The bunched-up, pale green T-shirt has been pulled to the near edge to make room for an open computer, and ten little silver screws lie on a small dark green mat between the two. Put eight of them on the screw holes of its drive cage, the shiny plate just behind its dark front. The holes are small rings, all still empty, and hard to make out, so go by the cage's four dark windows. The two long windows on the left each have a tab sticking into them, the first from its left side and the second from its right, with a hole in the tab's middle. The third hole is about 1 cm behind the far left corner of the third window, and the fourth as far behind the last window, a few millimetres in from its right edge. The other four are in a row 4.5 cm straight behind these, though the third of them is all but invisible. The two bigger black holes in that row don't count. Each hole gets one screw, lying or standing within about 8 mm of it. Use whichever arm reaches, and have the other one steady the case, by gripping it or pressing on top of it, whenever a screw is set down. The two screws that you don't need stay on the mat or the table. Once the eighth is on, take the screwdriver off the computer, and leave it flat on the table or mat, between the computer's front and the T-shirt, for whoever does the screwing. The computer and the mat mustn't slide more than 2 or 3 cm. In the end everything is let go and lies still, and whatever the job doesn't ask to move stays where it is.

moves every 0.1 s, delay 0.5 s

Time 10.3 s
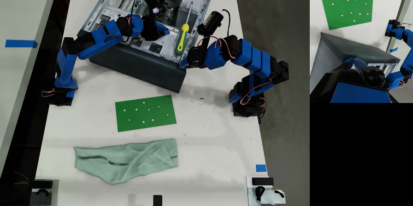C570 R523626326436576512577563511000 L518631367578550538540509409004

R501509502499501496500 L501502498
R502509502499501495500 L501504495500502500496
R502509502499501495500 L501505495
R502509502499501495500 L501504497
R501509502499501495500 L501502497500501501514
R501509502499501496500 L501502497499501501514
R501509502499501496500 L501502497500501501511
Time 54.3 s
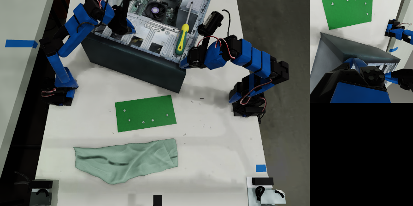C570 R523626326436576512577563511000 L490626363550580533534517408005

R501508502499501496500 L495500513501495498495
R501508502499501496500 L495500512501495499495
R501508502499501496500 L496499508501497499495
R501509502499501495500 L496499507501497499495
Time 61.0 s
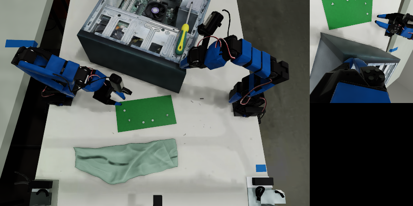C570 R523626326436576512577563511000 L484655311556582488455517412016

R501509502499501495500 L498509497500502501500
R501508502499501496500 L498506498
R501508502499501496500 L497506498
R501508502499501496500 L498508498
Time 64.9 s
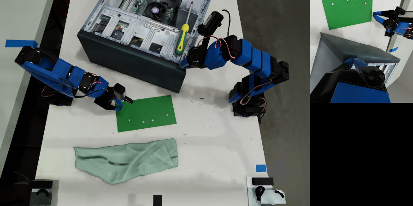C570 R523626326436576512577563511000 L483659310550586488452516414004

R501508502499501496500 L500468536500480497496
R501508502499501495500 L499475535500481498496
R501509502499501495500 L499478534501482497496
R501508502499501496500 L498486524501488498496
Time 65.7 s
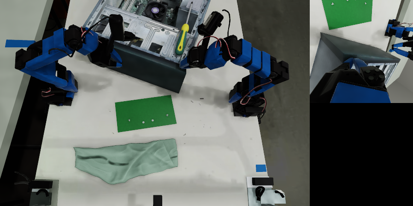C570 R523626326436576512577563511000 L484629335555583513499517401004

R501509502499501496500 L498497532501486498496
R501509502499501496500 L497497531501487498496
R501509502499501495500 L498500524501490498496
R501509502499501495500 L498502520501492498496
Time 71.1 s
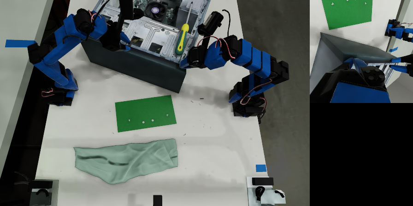C570 R523626326436576512577563511000 L489625343554582518508517402016

R501508502499501496500 L508514470500514500500
R501508502499501496500 L506513473500512501500
R501508502499501496500 L505515475500511501500
R501508502499501496500 L507519471500513501500
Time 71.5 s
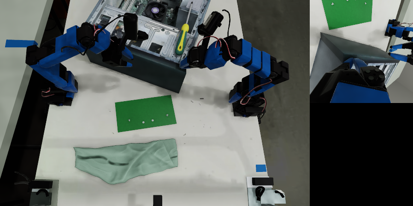C570 R523626326436576512577563511000 L492627332555583508490517402016

R501508502499501496500 L506521470500513502500
R501508502499501496500 L505524473500511503500
R501509502499501495500 L505526474501511503500
R501509502499501495500 L504528475501510503500
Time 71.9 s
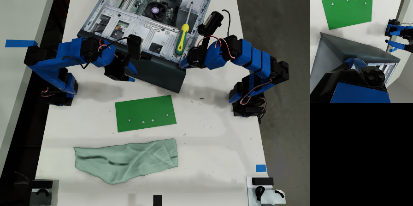C570 R523626326436576512577563511000 L495632321556583499474517405016

R501508502499501496500 L503530478501508503500
R501508502499501496500 L502532481501507503500
R501508502499501496500 L502529485501506503500
R501508502499501496500 L500520489501504502500
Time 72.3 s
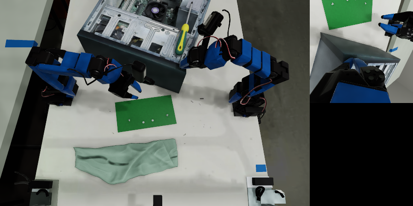C570 R523626326436576512577563511000 L498640310555583491459517410016

R501508502499501496500 L500516492500503501500
R501508503499501496500 L500517494501503501500
R501508502499501496500 L499517495501502502500
R501508502499501496500 L499513495
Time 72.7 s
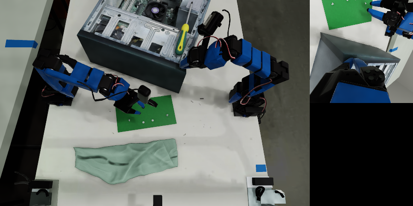C570 R523626326436576512577563511000 L500652302551585486449516415016

R501508502499501496500 L499511495
R501509502499501495500 L499509495500502501500
R501509502499501495500 L498506496
R501508502499501496500 L498506496
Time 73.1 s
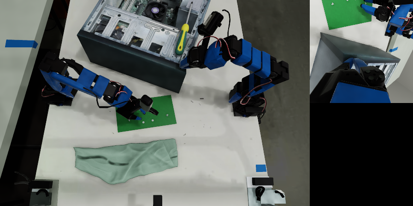C570 R523626326436576512577563511000 L501659300549586485447516417016

R501508502499501496500 L499507497
R501508502499501496500 L499509497
R501508502499501496500 L499507497
R501509502499501495500 L498504497
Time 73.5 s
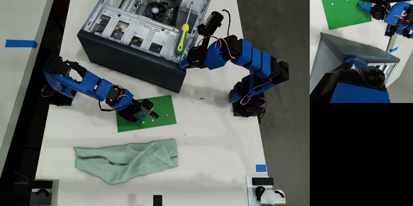C570 R523626326436576512577563511000 L501663299548586485446516417016

R501509502499501496500 L498502496
R501508503499501496500 L499501497
R501508502499501495500 L499501497
R501509502499501496500 L499501497
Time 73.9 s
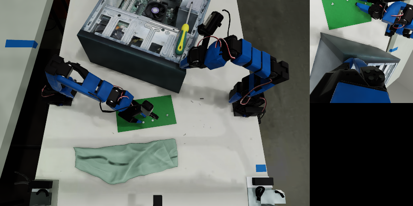C570 R523626326436576512577563511000 L501665299548586484446516417016

R500508503499501496500 L499501497
R501508502499501495500
R501508502499501496500
R500508503499501496500
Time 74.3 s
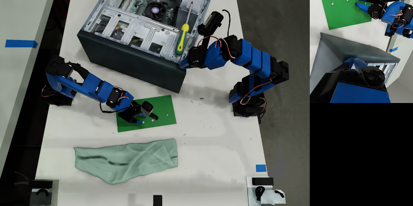C570 R523626326436576512577563511000 L501666299548586484445516418016

R500508503499501496500
R501508502499501496500
R501508502499501496500
R501508502499501496500
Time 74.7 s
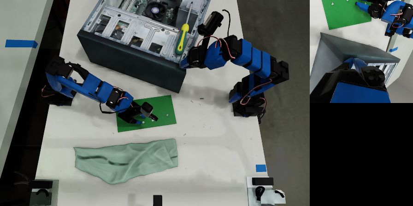C570 R523626326436576512577563511000 L501666299548586484445515418016

R501508503499501496500 L503503498500501500500
R501508503499501496500 L505507496
R501508502499501496500 L505505497
R501508502499501496500 L502502499
R501509502499501495500 L500502500500500501483
R501509502499501496500 L500502500501500501483
R501508503499501496500 L499502500501500501492
R501508502499501495500 L499502500
R501509502499501496500 L498502501
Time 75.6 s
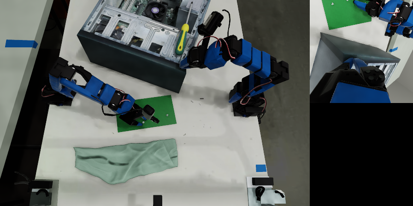C570 R523626326436576512577563511000 L502668298547587484444515419016

R501508503499501496500
R501509502499501495500 L499496500500500500497
R501509502499501496500 L500491500499500499497
R501508503499501496500 L499478503499500496497
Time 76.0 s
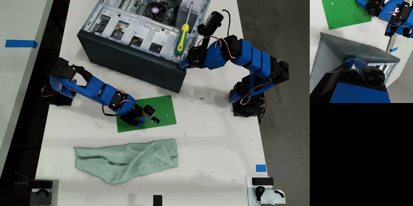C570 R523626326436576512577563511000 L502668297548586484444516419004

R501508502499501495500 L498468506499499495497
R501508502499501496500 L495460516501500494497
R501508503499501496500 L492455523505502493497
R501508502499501496500 L490454533507501492497
R501508502499501496500 L487457537508500492497
R501509502499501496500 L485462542509497494497
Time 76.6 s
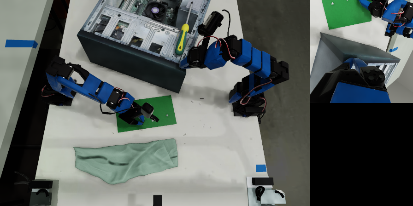C570 R523626326436576512577563511000 L502663297550585483444516418004

R501509502499501496500 L484464544511496495497
R501508502499501495500 L486471540510495496497
R501509502499501495500 L488476533508494496497
R501508502499501496500 L488481532508494498497
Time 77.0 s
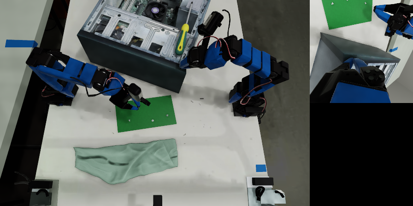C570 R523626326436576512577563511000 L498644307558581487444528422004

R501508502500501496500 L492485522506496497497
R501508503499501496500 L491487522505495499497
R501508502499501496500 L487485529507493500497
R501508502499501496500 L487483534508491499497
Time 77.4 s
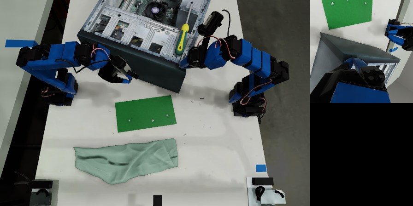C570 R523626326436576512577563511000 L492633323561579501448541425004

R501508502499501496500 L491489523506494499497
R501508502499501496500 L490491523505494501497
R501508502499501496500 L486490530506492503497
R501508502499501496500 L486490535507490503497
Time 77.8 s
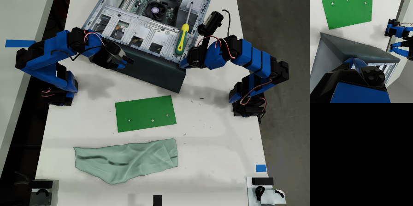C570 R523626326436576512577563511000 L488627334560579512453548426004

R501509502499501495500 L490493523505494501497
R501508502499501496500 L489495523504493502497
R501508502499501496500 L486495531505492504497
R501508502499501496500 L484495535505491504497
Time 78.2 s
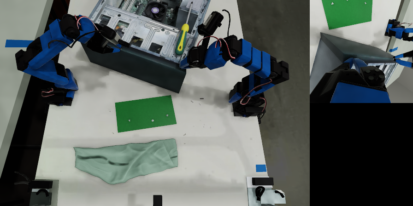C570 R523626326436576512577563511000 L484623345558577525459555427004

R501508502499501496500 L489496522503494502497
R501509502499501495500 L489499522502494503497
R501509502499501495500 L486501530503493505497
R501508502499501496500 L484502533503492504497
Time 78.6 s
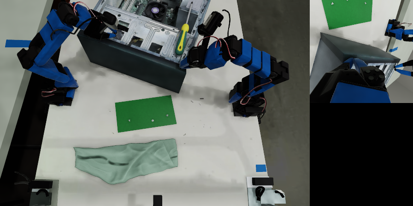C570 R523626326436576512577563511000 L480620356552578536464558427004

R501508502499501496500 L489500522502494502497
R501508503499501496500 L491501518501494501497
R501508502499501496500 L491503518501494501497
R501508502499501496500 L490503517500495501497
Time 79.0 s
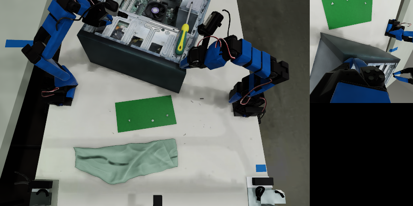C570 R523626326436576512577563511000 L476620368543579544467559427004

R501508503499501496500 L492501513501496501497
R501508502499501496500 L494500511501496500497
R501508502499501496500 L494500509501497500497
R501509502499501495500 L495499506
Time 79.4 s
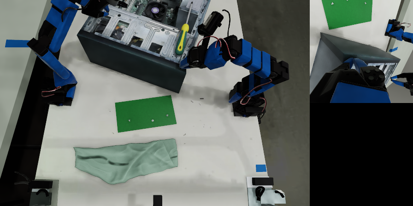C570 R523626326436576512577563511000 L472623377536580548471558424004

R501509502499501495500 L495499505501498500497
R501508502499501496500 L495500507500497500497
R501508503499501496500 L494500509501497500497
R501508502499501496500 L494499508501497500497
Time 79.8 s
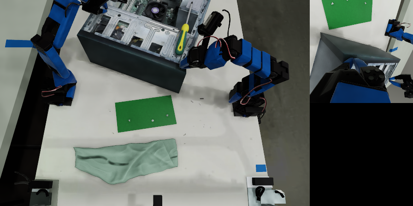C570 R523626326436576512577563511000 L470625382532582548473557422004

R501508503499501496500 L495499505
R501509502499501496500 L497498502
R501508502499501496500 L497497501
R501508502499501495500 L497497501
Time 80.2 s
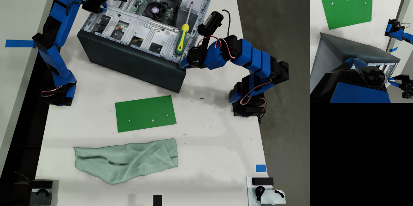C570 R523626326436576512577563511000 L469626384530582548474556421004

R501508502499501496500 L497497501
R501508503499501496500 L497497501
R501508502499501496500 L497497501
R501508502499501496500
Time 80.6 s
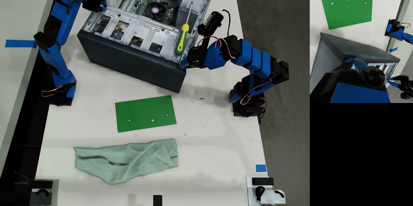C570 R523626326436576512577563511000 L469626385529582549475556421004

R501508502499501496500
R501509502499501496500
R501509502499501495500
R501508502499501495500
R501508502499501496500
R501508503499501496500 L499504501
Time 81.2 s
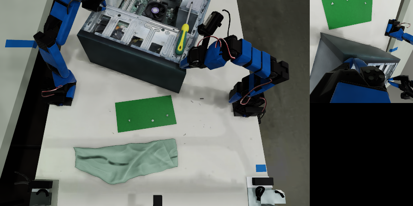C570 R523626326436576512577563511000 L468626386529582549476556420004

R501508503500501496500 L499507500
R501508502499501496500 L498509499498499501497
R501508502499501496500 L499508500
R501509502499501495500 L500505500
R501509502499501495500 L500504500
R501508503499501496500 L500502500500500500514
R500508503499501496500 L500502499500500500514
R501508502499501496500 L499501500500499500511
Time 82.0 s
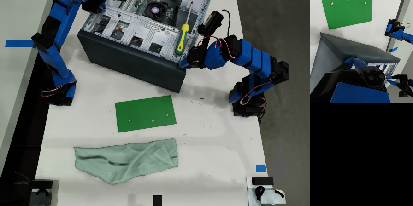C570 R523626326436576512577563511000 L468628385528583548476555420004

R501508502499501496500
R501508503499501496500
R501508502499501496500
R501509502499501496500
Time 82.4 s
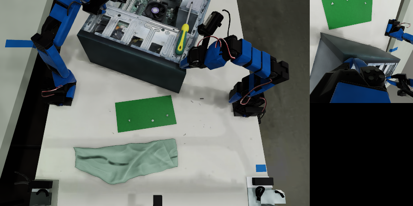C570 R523626326436576512577563511000 L468629385528583548476555420010

R501509503499501495500 L500498500
R501509502499501495500 L501496500
R501508502499501496500 L502489498501501499500
R501508502499501496500 L503488495500502500500
R501508502499501496500 L509486484502506499500
R501509502499501496500 L514486473502510499500
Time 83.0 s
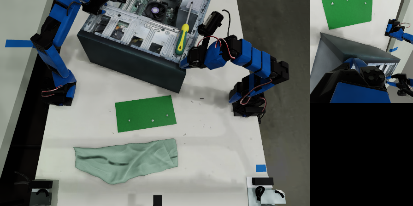C570 R523626326436576512577563511000 L467629385528583548476555420016

R501508502499501496500 L513490476501509499500
R501508502499501495500 L512495477499507498500
R501509502499501495500 L515496470498508497500
R501508502499501496500 L517495465498509496500
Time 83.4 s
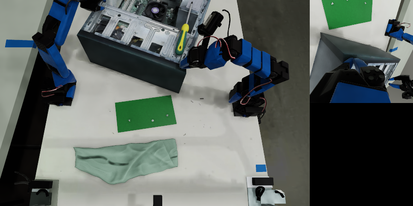C570 R523626326436576512577563511000 L468625385529582550476557421016

R501508503499501496500 L510498477498506498500
R501508503499501496500 L510500477497506498500
R501508503499501496500 L514502469495507496500
R501508502499501496500 L517502464495509496500
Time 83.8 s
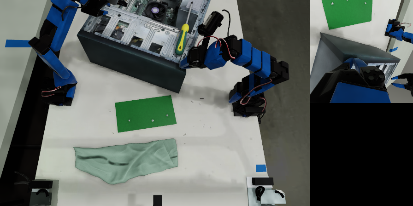C570 R523626326436576512577563511000 L473621375538579547469559426016

R501508502499501496500 L510501478497506498500
R501508503499501496500 L511503478497506497500
R501509502499501495500 L515506470494507496500
R501509502499501495500 L517506465494509496500
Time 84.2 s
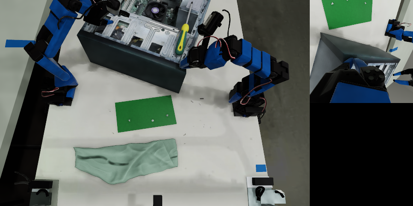C570 R523626326436576512577563511000 L478619364546579541465558427016

R501508503499501496500 L511504478496506497500
R500508503500501496500 L510506478495505498500
R501508503499501496500 L514509471493506498500
R501508502499501496500 L515510467493508498500
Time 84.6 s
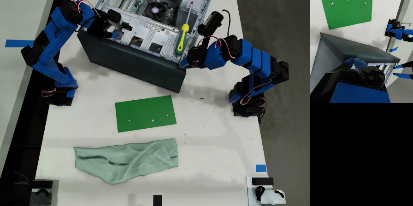C570 R523626326436576512577563511000 L484621353553579531461555426016

R501509502499501496500 L509507478496505499500
R501508502499501496500 L509510479495504500500
R501508502499501495500 L514513472492504499500
R501509502499501495500 L514516468492505500500
